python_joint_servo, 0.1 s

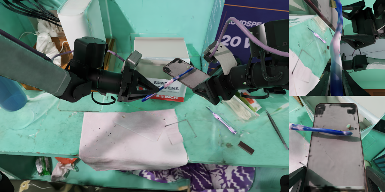R joints 14 70 37 -14 -23 -23, 296 -167 140, 51 53 -68, 72 -69 0, 77. L joints -31 103 43 33 58 -48, 264 -19 142, -5 -97 -24, -32 -22 92, 15. Camera -76 3 532, 64 0 -77, 0 -100 0
right.servo_j([0.250, 1.216, 0.645, -0.253, -0.396, -0.397])
right.gripper.move(0.077)
left.servo_j([-0.548, 1.804, 0.747, 0.575, 1.020, -0.835])
left.gripper.move(0.015)

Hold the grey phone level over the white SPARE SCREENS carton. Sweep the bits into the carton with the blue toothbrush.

right.servo_j([0.261, 1.216, 0.642, -0.261, -0.402, -0.394])
right.gripper.move(0.036)
left.servo_j([-0.557, 1.802, 0.772, 0.541, 1.021, -0.829])
left.gripper.move(0.000)
